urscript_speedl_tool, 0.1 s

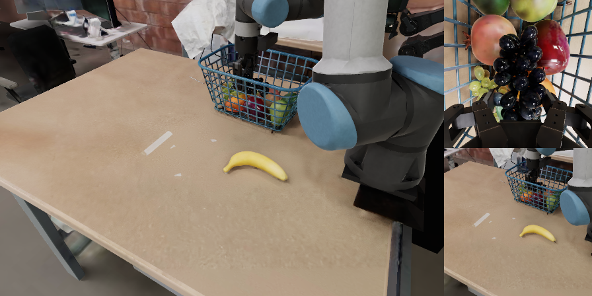R 73 411 847, 0 100 0, -50 0 -87, 60. Camera 511, 0 63 78, 100 1 0

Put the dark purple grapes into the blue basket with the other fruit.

speedl(in_tool([0.000, 0.000, 0.000, 0.00, 0.00, 0.00]), a=5)
rq_move(0)
